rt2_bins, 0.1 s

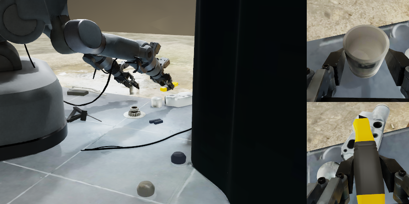R 543 30 126, 65 36 -67, 48 -88 -1, 34. L 446 214 89, 69 13 -71, 37 -91 20, 50. Camera -125 -1197 530, 41 85 -32, 90 -43 0

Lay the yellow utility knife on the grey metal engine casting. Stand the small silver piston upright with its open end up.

0 132 133 128 128 128 129 207 128 127 128 132 126 125 166
